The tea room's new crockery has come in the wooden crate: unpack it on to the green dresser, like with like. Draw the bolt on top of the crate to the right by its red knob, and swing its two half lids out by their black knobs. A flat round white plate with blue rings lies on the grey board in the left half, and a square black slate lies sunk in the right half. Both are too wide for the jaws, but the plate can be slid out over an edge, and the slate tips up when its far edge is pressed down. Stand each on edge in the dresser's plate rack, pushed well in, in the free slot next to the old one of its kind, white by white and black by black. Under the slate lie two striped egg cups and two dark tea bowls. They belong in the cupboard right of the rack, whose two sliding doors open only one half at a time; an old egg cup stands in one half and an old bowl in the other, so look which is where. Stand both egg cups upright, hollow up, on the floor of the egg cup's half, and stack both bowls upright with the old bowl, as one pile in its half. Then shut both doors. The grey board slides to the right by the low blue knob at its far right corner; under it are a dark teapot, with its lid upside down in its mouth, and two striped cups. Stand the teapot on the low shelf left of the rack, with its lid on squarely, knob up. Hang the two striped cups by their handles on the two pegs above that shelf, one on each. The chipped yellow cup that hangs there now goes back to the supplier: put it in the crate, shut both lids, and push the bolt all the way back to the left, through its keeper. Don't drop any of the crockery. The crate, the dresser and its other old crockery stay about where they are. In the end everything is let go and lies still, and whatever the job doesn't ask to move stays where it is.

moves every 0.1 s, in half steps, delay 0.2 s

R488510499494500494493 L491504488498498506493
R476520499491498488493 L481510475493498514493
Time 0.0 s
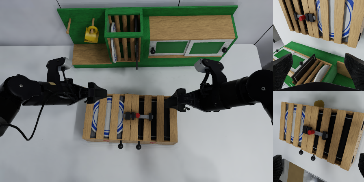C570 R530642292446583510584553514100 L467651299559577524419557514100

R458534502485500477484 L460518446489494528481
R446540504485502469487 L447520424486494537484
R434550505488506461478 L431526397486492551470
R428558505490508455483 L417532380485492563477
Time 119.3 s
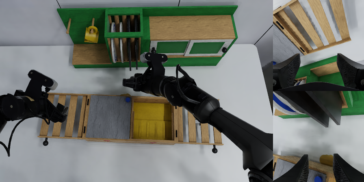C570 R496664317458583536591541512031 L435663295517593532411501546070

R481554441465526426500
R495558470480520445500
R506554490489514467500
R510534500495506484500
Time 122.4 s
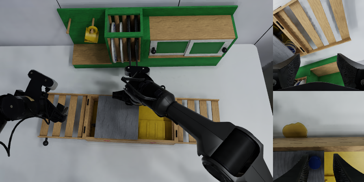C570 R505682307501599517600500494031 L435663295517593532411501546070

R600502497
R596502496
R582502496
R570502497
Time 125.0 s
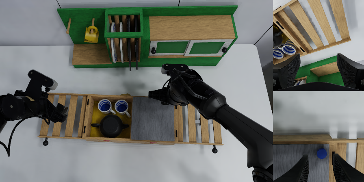C570 R529675306501599517600500495031 L435663295517593532411501546070

R490498490506490506500 L514504497
R481498481512478511500 L526506493502500502500
R468498464521464519500 L559512483504498504500
R456498454529452525500 L585516476508498504500
R441494439543440532500 L614520469514498501500
R431490431554430537500 L634522464518498495500
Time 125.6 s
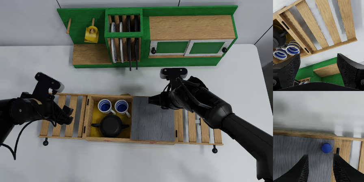C570 R526674301490596526599507511031 L443665292516593533411499546070

R423486422564428535500 L640526464519500489500
R423480422571428533500 L638530466517500483500
R429478427569436527500 L609544477513500485500
R437478433565442523500 L585560484507500488500
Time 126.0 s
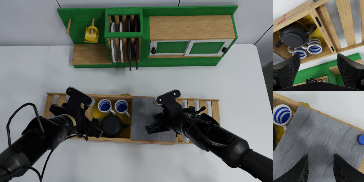C570 R514672288459580544585515551031 L465669286519589541411498546070

R454482452555458515500 L554558492502500494500
R466484462543472512500 L536550496
R481490479526484507500 L520530497
R494500492512494503500 L512518497
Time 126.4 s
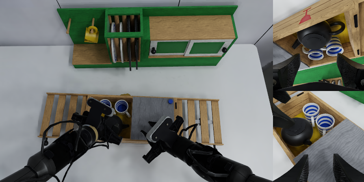C570 R505668278437560550564503577031 L475678284523587544411500545070

R504508498 L508510496
R506512498 L506510496
R506512500 L506508496
R506512500 L506508496
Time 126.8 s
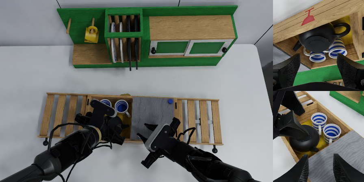C570 R503666277435556551562500579031 L476679285523587545411500545070

R506512500 L504506496
R504508500 L502504498
R502504500
hold
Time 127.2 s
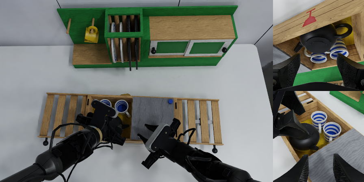C570 R504668277435556551562500579031 L477680284523587544411501546070

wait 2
L500512500
L500524500
L498530502498498500500
L498532502
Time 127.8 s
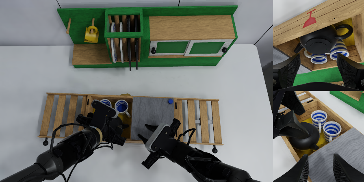C570 R504668277435556551562500579031 L477682284523587544411500546070

L498520504
L498510504
L498502504500498498476
L496500504500498498476
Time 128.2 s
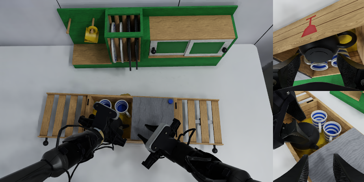C570 R504668277435556551562500579031 L477686284523587543411501546070

L496500504500498500488
L494500504500498500494
L496500502500498500494
L496500502500498500494
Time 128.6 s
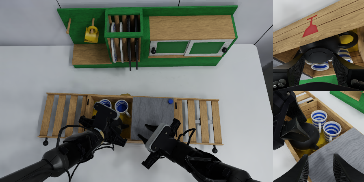C570 R504668277435556551562500579031 L477686284524587543411501546053

L498500502500500500504
hold
L498490500500500500490
L498480500500500500504
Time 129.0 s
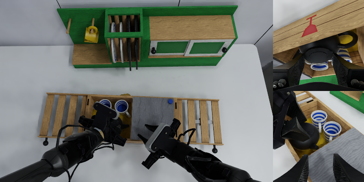C570 R504668277435556551562500579031 L477686284524587543411502546053

L498466500
L496452502
L490424506
L484400509502496496500
